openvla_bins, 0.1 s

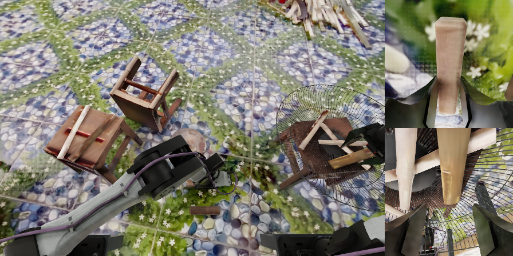R 546 88 593, 3 54 84, 28 80 -53, 65. L 44 260 822, 29 47 84, 1 87 -49, 29. Camera 875, 0 -47 -88

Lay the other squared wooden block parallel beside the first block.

128 128 128 128 128 128 192 128 128 128 128 128 128 0
